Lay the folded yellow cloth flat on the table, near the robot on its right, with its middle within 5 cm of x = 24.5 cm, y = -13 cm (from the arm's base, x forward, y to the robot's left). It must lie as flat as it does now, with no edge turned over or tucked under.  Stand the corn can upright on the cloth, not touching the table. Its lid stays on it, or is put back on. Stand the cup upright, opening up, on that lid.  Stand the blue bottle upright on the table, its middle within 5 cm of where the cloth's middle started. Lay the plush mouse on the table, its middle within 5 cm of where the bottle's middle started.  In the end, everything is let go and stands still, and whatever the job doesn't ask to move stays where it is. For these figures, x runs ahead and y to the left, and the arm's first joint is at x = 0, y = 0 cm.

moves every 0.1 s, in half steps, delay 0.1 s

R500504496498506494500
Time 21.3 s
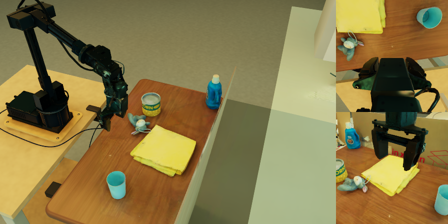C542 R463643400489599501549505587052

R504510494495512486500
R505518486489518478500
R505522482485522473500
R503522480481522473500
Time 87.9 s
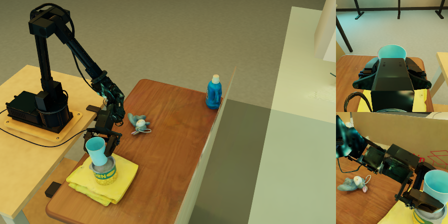C542 R453651383477535409596495474046

R510520504502494500500
R508522504502494502500
R508520504502492502500
R510514504500492502514
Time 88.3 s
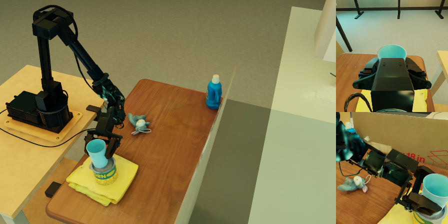C542 R453654383477535409596496474046

R510510504502494500507
R508508504502496500505
R510506504
R510506504
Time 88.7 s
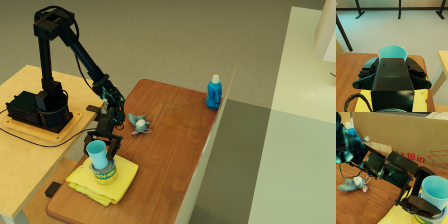C542 R453654383477535409597496474051

R508506504
R506504502
hold
hold
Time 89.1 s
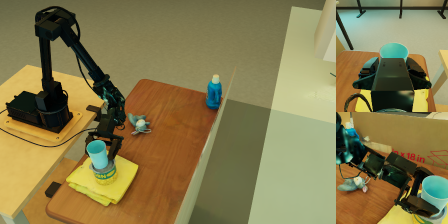C542 R454655384479535409597496476051

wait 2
R501488522
R504476544
R525468555502494498500
R541462554502488496500
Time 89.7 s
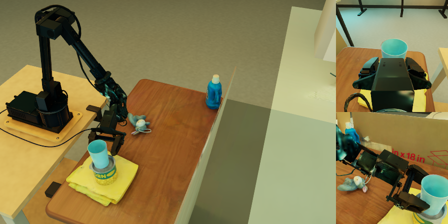C542 R456654388480537409598498478051

R538466544504488494500
R542474546504492496500
R546480548502496500500
R552486552
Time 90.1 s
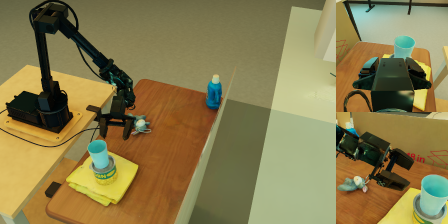C542 R463649397488539409599496485051

R548486548508484500500
R542488544514472499500
R540488540516468497500
R542486540516468497500
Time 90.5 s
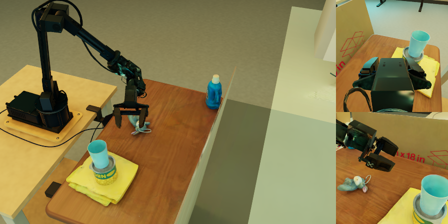C542 R473648405499543410600499499051

R544486542516468497500
R544484546516468499500
R546484548516466501500
R548482550516466501500
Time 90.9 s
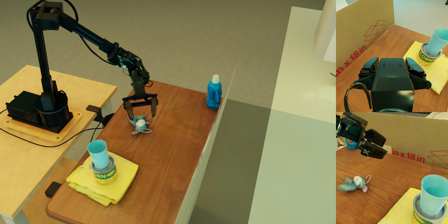C542 R482646413519553417597500522051

R552488552516468503500
R555494554514468505500
R555494556512470505500
R555490554512470505500
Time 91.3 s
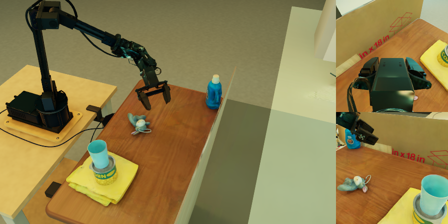C542 R492643422536561429590498544051

R536496538510480506500
R536494538510480506500
R546494546510474508500
R538494536508482504500
